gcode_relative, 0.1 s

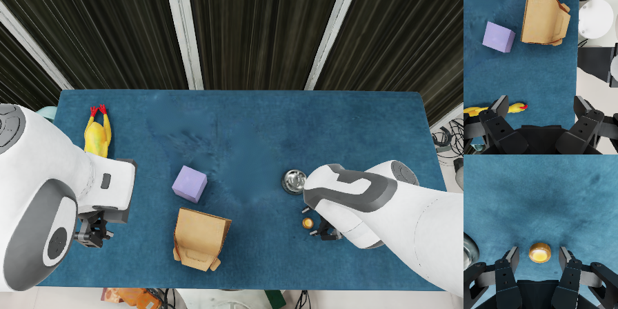R 386 -198 21, -10 33 -94, -95 -30 0, 52. L 335 246 310, 0 1 -100, -100 2 0, 85. Camera 215 13 890, 38 2 -92, 4 -100 0

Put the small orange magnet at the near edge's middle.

T1 G91 G1 X0.2 Y-0.3 Z-0.2 A0.0 B0.0 C0.0 S52.0
